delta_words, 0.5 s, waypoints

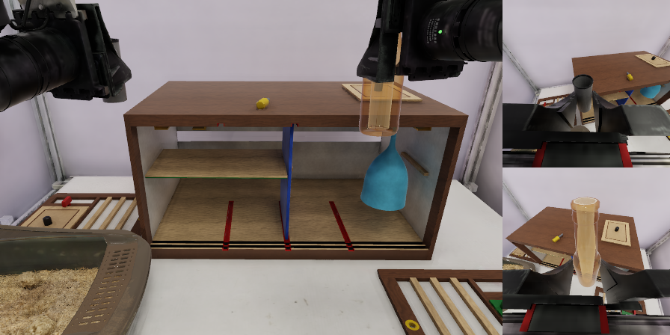R 176 55 470, -25 8 96, 97 -2 25, 52. L -190 62 474, 21 -12 97, 98 2 -21, 33. Camera 425, 0 40 92, 100 0 0

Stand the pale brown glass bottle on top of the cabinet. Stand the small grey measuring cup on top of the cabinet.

R right 1 up 46 away 1 tipaway 3 ccw 2 tipleft 1 close 23 L up 11 near 4 tipaway 1 cw 1 tipright 1 close 17
